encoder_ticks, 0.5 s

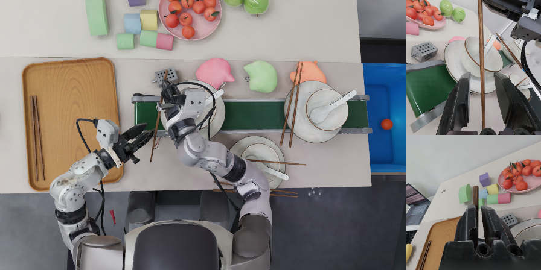R joints -49 -19 36 -21 79 17 -61, 362 32 232, 89 35 -28, 17 -84 -52, 5. L joints -9 27 22 -37 -77 71 -5, 264 74 183, 62 -74 -27, -54 -65 54, 26. Camera 162 1 934, 12 -8 -99, 0 -100 8
1495,1837,2452,1813,2946,2247,1358,5,1948,2357,2297,1628,1176,2854,1996,26

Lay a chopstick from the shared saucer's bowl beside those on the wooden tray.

1495,1837,2452,1813,2946,2247,1358,0,1924,2330,2248,1642,1220,2839,2008,26
